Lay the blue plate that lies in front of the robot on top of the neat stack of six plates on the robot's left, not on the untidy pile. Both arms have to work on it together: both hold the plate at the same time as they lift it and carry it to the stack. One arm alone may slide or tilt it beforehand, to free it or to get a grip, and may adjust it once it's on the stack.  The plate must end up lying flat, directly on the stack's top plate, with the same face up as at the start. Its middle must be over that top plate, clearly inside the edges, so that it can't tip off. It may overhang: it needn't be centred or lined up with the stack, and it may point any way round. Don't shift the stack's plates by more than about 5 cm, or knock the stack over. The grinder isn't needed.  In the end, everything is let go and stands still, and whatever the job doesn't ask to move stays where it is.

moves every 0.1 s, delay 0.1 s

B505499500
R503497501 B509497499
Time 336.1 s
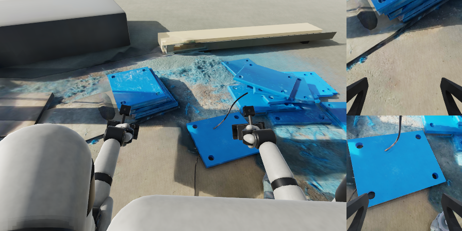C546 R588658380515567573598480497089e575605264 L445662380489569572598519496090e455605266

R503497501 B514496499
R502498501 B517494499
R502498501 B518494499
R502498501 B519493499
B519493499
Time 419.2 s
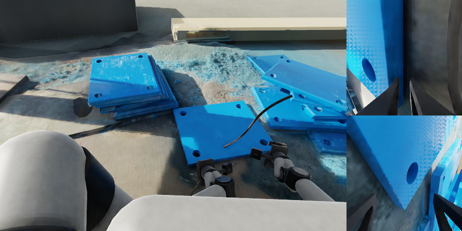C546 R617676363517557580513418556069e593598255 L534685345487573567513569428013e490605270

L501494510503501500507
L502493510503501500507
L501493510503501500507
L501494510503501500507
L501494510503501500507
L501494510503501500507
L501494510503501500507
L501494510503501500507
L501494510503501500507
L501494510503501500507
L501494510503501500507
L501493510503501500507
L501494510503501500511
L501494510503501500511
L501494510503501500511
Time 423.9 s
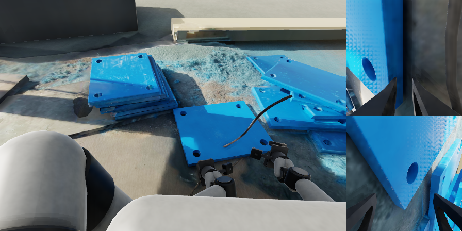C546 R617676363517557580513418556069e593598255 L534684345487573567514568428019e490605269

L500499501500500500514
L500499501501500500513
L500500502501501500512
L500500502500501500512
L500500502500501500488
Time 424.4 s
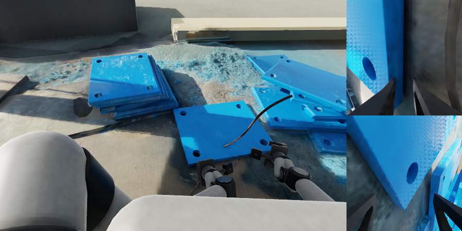C546 R617676363517557580513418556069e593598255 L534684345487573567514568428022e490605269

L500500502501501500488
L500500502500500501490
hold
hold
hold
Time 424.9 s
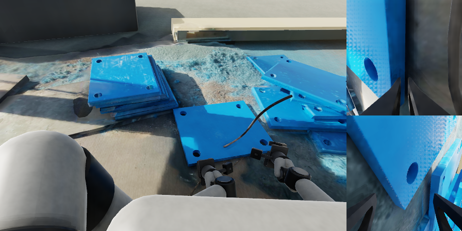C546 R617676363517557580513418556069e593598255 L534684345487573567514569429009e490605270

hold
hold
hold
L499502499
L499502499
L499502499
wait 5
L500504500500501499500
L501506499
L499504503
L498500507502501500500
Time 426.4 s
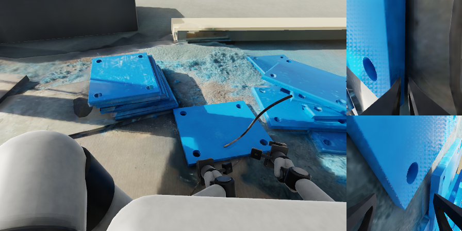C546 R617676363517557580513418556069e593598255 L534685345486573567514568428009e490605270

L499498508
L499498507
L498497509
L497495512503500501500
L496494514504500501500
L495493514504500501500
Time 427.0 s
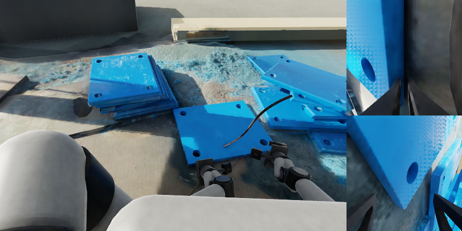C546 R617676363517557580513418556069e593598255 L533685346486573567513568428009e490605270

L496492514504500500515
L496493513504500500515
L497493513504500500514
L497493513504501500514
L497493513504501500514
L497493513504500500514
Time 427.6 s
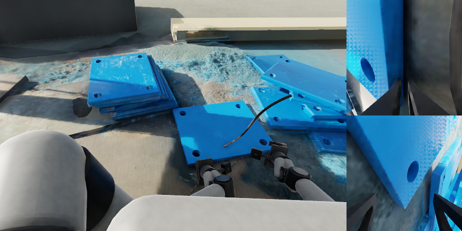C546 R617676363517557580513418556069e593598255 L533685346486573567514568428009e490605270

L497493513504500501514
L497493513504500501514
L496493513504501501514
L496493513504501500514
L497493513504501500514
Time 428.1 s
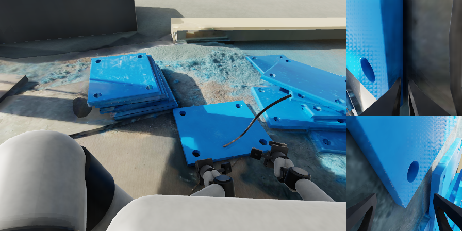C546 R617676363517557580513418556069e593598255 L533685346486573567514568428009e490604270

L497493513504501500514
L497493513504500501514
L497493513504500501514
L497493513504501501514
L496493513504501500514
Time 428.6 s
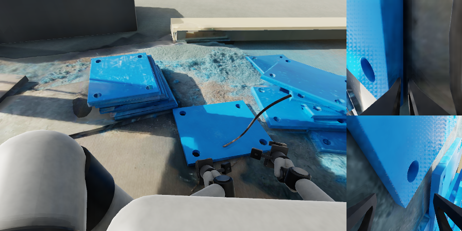C546 R617676363517557580513418556069e593598255 L533685346486573567514568428009e490605270

L497493513504501500514
L497493513504501500514
L497493513504501501514
L497493513503500501514
L497493512503500501515
L496492512504501501515
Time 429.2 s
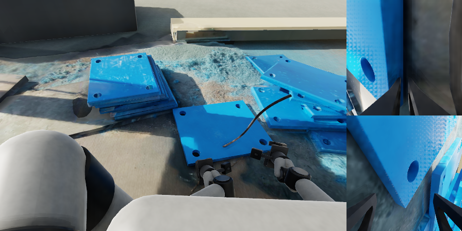C546 R617676363517557580513418556069e593598255 L533685346486573567514568428009e490605270

L496492512504501501517
L497492512504501501517
L497491512504500501518
L497491511504500501518
L498491511504501500518
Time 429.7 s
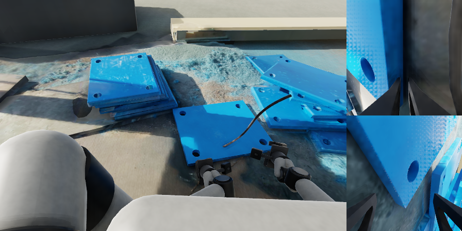C546 R617676363517557580513418556069e593598255 L533685346486573567514568428010e490605270

L498492512504501500517
L497492512504500501516
L497492512504500501515
L497492512504500501515
L497493512504500501515
L497493512504500501515
L496492513504500501515
L496492512504500501515
L496493512504500501515
L497492512504501501515
L496493512504500501515
L497492512504500501515
L497492512504500501515
L497492511504500501515
L497491511504501501518
L498491510504501501518
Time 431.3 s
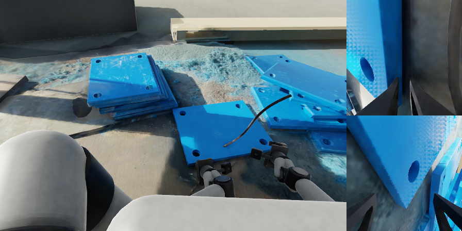C546 R617676363517557580513418556069e593598255 L533685345487573567514568428014e489605270

L498490510504500501520
L498490510504500501518
L498490511504500501520
L498491511504501501518
L498491511504501501517
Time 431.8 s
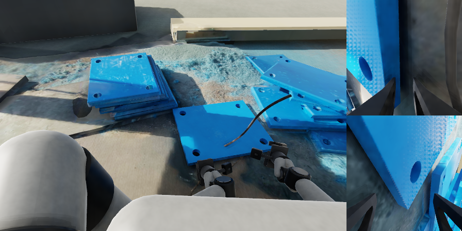C546 R617676363517557580513418556069e593598255 L533684345486573567514568428022e489605269

L498492512504501500515
L498492512504500500515
L497492512504500501514
L497492512504500501514
L497492512504500501514
L497492512504500501514
L497493512504500501514
L496493512504500501514
L497492512504500501514
L496492512504500501514
L497493511504501501514
L497493512504500501514
L497492512504500501514
L497492512504500501514
R498505503499500500495 L497492511504501501517
R496508505499500500495 L497491510504501501517
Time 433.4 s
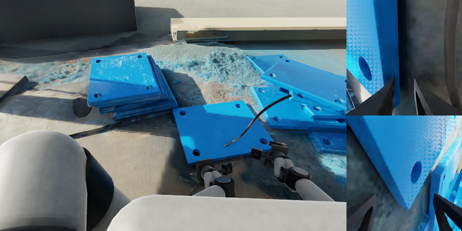C546 R617676363518557580513418556069e593598255 L533684345487573567514568428024e489605269

R495508507500500500492 L498490510504500501522
R493509505500499500495 L498490510504500501520
R493508504 L497490510504500501518
R494507504 L497491510504501500520
R495506504 L498490510504500500518
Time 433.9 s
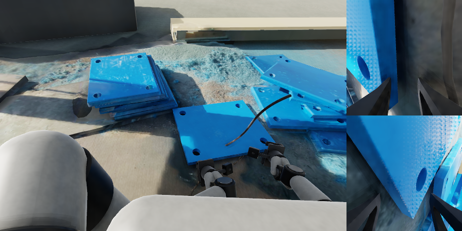C546 R616678365518558580513418556060e590598260 L534683344487573567514568428034e488606269

R494507504 L497491510504500501516
R495505503 L497491511504500501515
R496503501 L497492511504500501514
R498502500 L497492512504500501513
R498502500 L497492512504500501513
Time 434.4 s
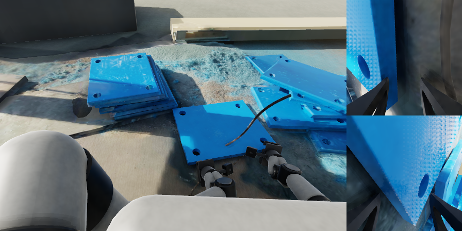C546 R615680367518558580513418556060e588598263 L534683343487574567514568428038e487606268

R498502500 L497492512504500501513
R499502499 L497492511504500501513
R499502499 L497492511504500501513
R499502499 L497492511504500501513
R500502499 L497492512504500501513
R500502499 L497492512504500501513
R501502499 L497492512504500501513
L497492511504500501513
L497492511504500501513
L497492512504500501513
L497492512504500501513
R499501503 L496492512504500501514
R498501506 L496492512504500501514
R498500507 L497491513504500501514
R497500505 L497491512504500501518
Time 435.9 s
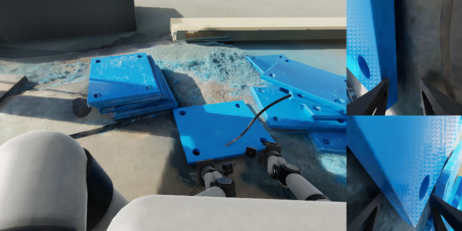C546 R615680368518558580512418556060e588598264 L534683343487574567514568428038e487606268

R499501503 L497490512504500501518
R500501503 L497490511504500501519
R500500503 L497490511504501501517
R499501503 L497490512504501501518
R499501503 L497490512504500501516
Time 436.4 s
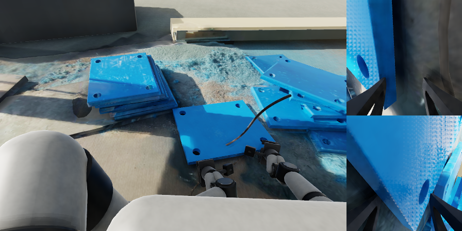C546 R614680369518558580512418556060e587598266 L534682343487574566514568428046e487606268

R499501503 L497491512504500501515
L496491512504500501514
L496491512504500501513
L496491513504500501513
L496492513505500501512
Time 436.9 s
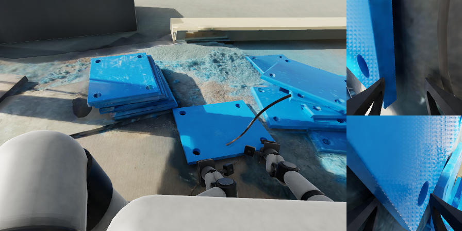C546 R614680369518557580512418556060e587598267 L534682343487574566514567427049e487606268

L496492513505500501512
L496491513505500501512
L496491513505500501512
L496491513505500501512
L496491513505500501512
L496491513505500501512
L496491513505500501512
L496491513505500501512
L497495507502500501505
L499499502499500500505
L502501498498501499491
L504503493496501499489
L503504495497501499477
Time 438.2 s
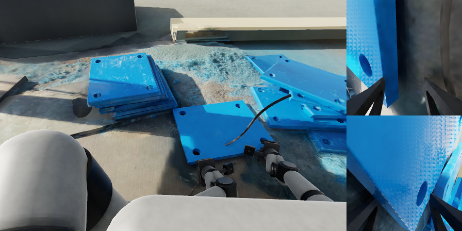C546 R614680369517558580512418556060e586598267 L534682343487575565514566426043e486606268

L503505499499501499486
L502506505500501499488
L500508508
L500502511502501500500
L499497513
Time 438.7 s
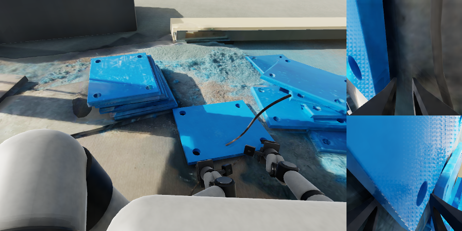C546 R614680369517558580512418556060e586598267 L533684343488577562514564424019e487605269

L498496511503500500500
L499498508
L499498507
L497496509503500500500
L496495511503500500500
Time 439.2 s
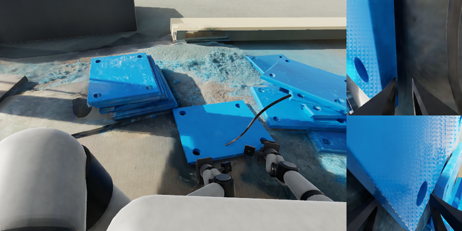C546 R614680369517558580512418556060e586598267 L533684345487576563514565425019e487605270

L496494513504500501500
L496494513503500501518
L496494513504500500518
L496493514504500500513
L495493514504500500513
L495493514504500501513
L495493514504500501513
L495493514504500501513
L496492514504500500513
L496492514504500500513
L496493514504500501513
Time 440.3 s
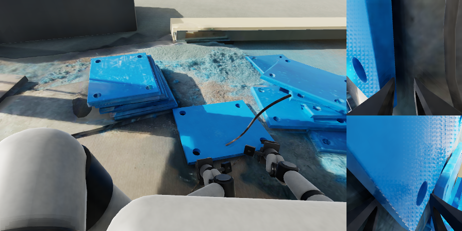C546 R614680369517558580512418556060e586598267 L533684344487577563514564424024e487605270

L496493514504500501513
L495493514504500501513
L495493514504500501513
L495493514504500501513
L495493514504500501513
L495493514504500501513
L495493514504500501513
L495493514504500501513
L495492514504500501517
L495492513504500501517
L496491512504500501522
L496490511504500501522
L497490511504500501526
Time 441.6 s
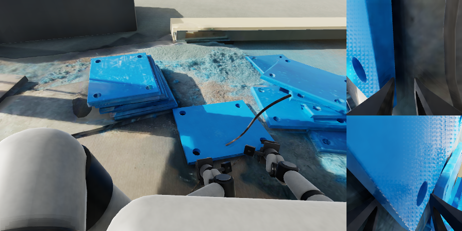C546 R614680370517558580512418556060e586598267 L533684344487577562514564424026e487605270

R499501501 L497490511505500501523
R499501501 L497491511505500501523
R499501503 L497490511505501501522
R499502502 L496490511505501501524
R499501503 L496491511504501501521
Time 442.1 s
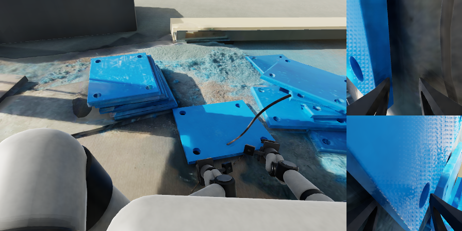C546 R614680370518558580513418556060e586597268 L533683343487577563515564424037e487605269

L495492512504500501518
L495492512504500502516
L495492513504500502515
R501502499 L495493513504500502515
R501502499 L495492513505500501514
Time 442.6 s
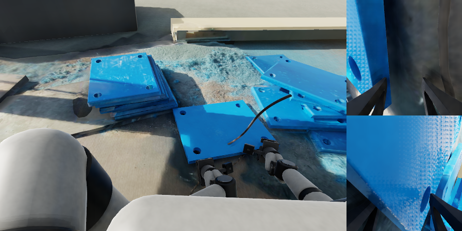C546 R614680371518558580513418556060e586597269 L534683343488577563515564424043e486605269

L495493513504500501514
L494493513504500502514
L494493513504500502514
L495492513505500501514
L495492513505500501514
L495493513504500502514
L494493513504500502514
L495493513505501501514
L495492513505501501514
L494493513504500502514
L495493513504500502513
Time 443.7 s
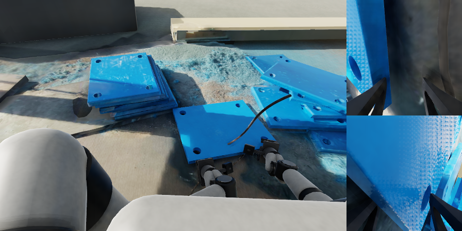C546 R614680371518558580513418556060e586597269 L534682343488577563515564424044e486606269

L495493513504500501513
L495492514504500501513
L494493513504500502513
R499501502 L495493512504500502518
R499500504 L496492512504500501518
R498500505 L496491511505501501522
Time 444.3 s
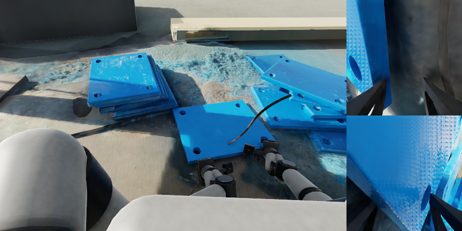C546 R614680371518558580512418556060e585597270 L534682343487577562515564424044e486605269

R498501506 L496491510504501501522
R498501505 L495491510504500502522
R498501505 L495492511504500502518
R498501505 L496492511504500501520
R499501505 L496491510504500501519
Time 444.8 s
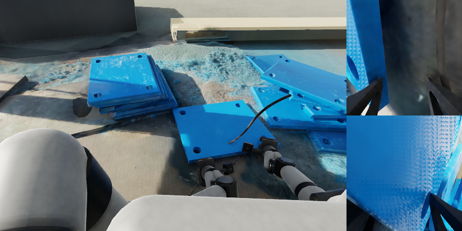C546 R613680373518558580512418556060e584596273 L534682342488577563515564424055e486606269

R498500504 L496492511504500501518
R498500502 L495493512504501502515
L495493512504501502514
L495493512504500501514
L495493512504500501513
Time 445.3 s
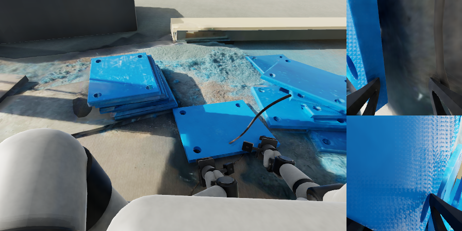C546 R613680374518558580512418556060e583595276 L534681342488577563515564424060e485606268

L495493512504500501513
L495493512504500501513
L495493512504500501513
L495493512504500502513
L495493512505500502513
L495493513505500501513
L495493513505500501513
L494493512504500502512
L494493512504500502512
R500501500500500500460 L495493512504500501512
R500501500500500500460 L495493512504500501512
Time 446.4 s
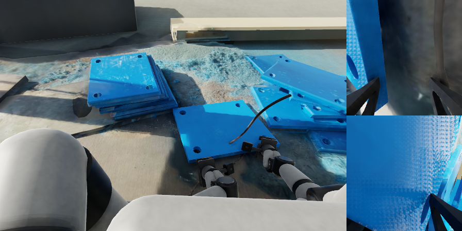C546 R613680374517558580512418556058e583595275 L534681341488577563515564424061e485606268

R501501501500500500460 L495493513504500502512
R501501501500500500460 L495494513504500502512
R502500501500500500460 L495493513504500501512
L498496505502501500500
L501500498499501500500
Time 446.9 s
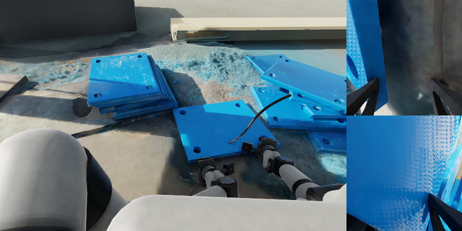C546 R613680374517557580512418556056e583595276 L534681341488577562515564424062e485606268

L502495495498501500500
L504490493498501499496
L501492507505503500500
L498499520510504502504
L494502526513503503509
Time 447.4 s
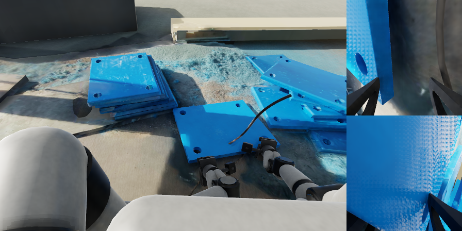C546 R613681374517558580512418556056e583595276 L534678342489576564513565425063e483606269

Re499505496 L497500523512503502500
Re499505496 L503497518509503500500
L503500513506502500500
L501501512504502500500
L502500511503502500500
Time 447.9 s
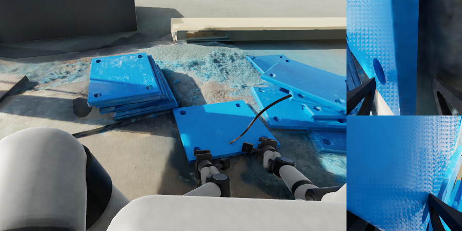C546 R613681374517558580512418556056e582596275 L532679351489565575509576435070e486605270

R498500501 L501499510503502500500
L500499509503501500500
L500500508502501500495
L502501508502501500495
L500501509e505501500
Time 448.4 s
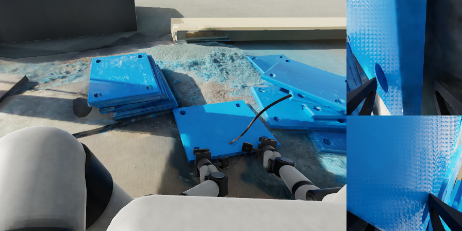C546 R613681374517558580512418557056e582596274 L531680355489564576507577437066e487604272

L501500508e503503498
L502502502
L506502498
L504502499
L504501499
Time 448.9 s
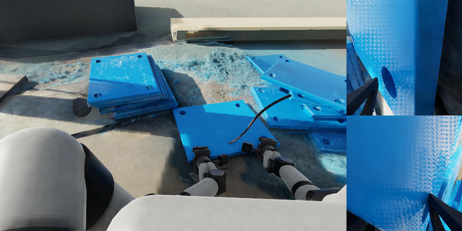C546 R613681374517558580512419557056e582596274 L531679358489562578507578438064e489604272

L504501499
L503501499
L502501500
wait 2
L501502499500500499492
L501504497500500499492
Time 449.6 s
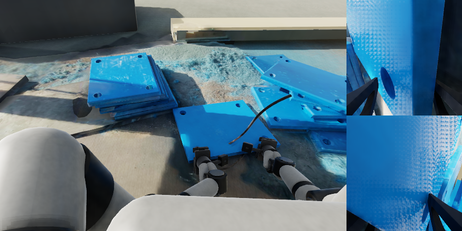C546 R613681374517558580512419557056e582596274 L531679357490562578507578438063e489604272

L500504498500500500460
L500502499500500500460
L499502500500500500460
L499502500499500500460
L499502500499500500460
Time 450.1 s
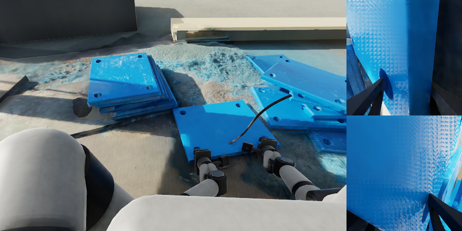C546 R613681374517558580512419557056e583597273 L532679357491562578507578438049e488605271

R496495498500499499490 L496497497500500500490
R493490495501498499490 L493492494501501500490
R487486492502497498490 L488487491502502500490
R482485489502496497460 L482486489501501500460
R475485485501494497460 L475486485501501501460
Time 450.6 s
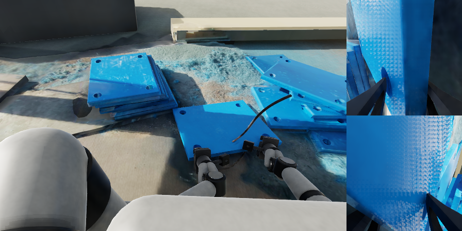C546 R612674373519556581511417555050e587599263 L531673356495560580508580441043e481606269

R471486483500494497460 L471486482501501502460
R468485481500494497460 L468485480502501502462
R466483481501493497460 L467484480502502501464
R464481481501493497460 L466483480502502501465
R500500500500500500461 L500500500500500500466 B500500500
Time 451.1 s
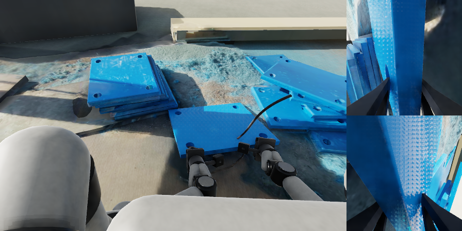C546 R599667364515557581506418557033e592600248 L525666349500558581507581442030e468608264

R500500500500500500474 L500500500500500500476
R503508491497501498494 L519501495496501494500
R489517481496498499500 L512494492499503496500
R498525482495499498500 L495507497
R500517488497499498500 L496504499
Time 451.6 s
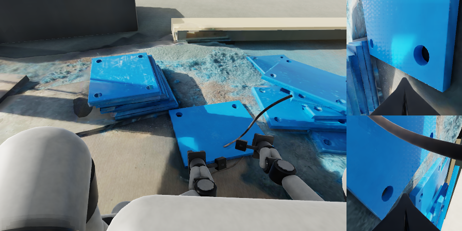C546 R597662366513555582508417555000e593600246 L525665348502560580508580440000e465608262

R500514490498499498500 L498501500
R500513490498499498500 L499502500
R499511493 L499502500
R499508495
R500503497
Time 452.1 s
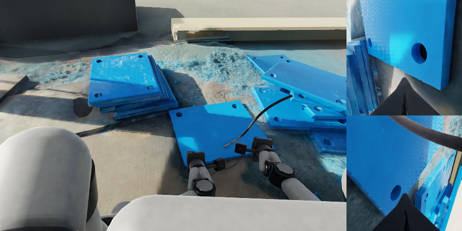C546 R597665364513557581507418557000e593600246 L525665347502560580507580440000e464608262

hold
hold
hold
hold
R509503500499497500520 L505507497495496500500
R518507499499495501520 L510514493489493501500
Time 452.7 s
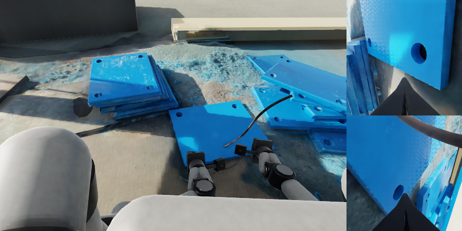C546 R596666363512557581506418557002e593600245 L524666347501561579507579439000e465608263

R528509498498496501536 L515516492486492500500
R530506500498496501523 L518514492487493500500
R525504502499495502533 L516515492488493501500
R528504501499495501523 L516514492488493501500
R519502501500498500513 L511507496492495500500
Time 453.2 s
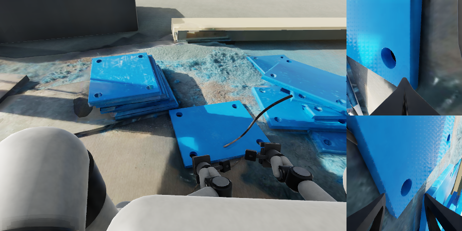C546 R606671361502560580502420560053e596597248 L530675342489577563514564424000e477607266

R509506504 L504508502498498499500
R501510506 L498511506
R499513505 L497515504
R496508503 L501510499
R498506504 L503505502
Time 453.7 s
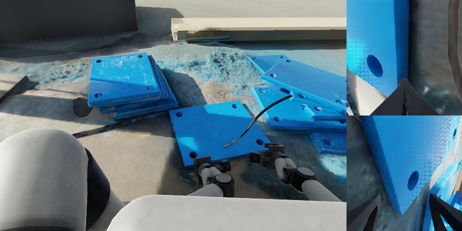C546 R610675361502560580501420560059e596596253 L531681342487580559516560422000e483607268

R499506504 L501505504
R499507504 L500508502
R497507503 L501508501
R498507503 L501507502
R498507503 L501506503
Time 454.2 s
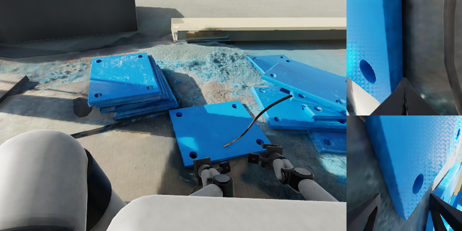C546 R610678362502560580501420560059e594597256 L531684343488580559516560422000e485606268

R498505503 L501504502
R498502503
R498500502
L500499502
L500499502
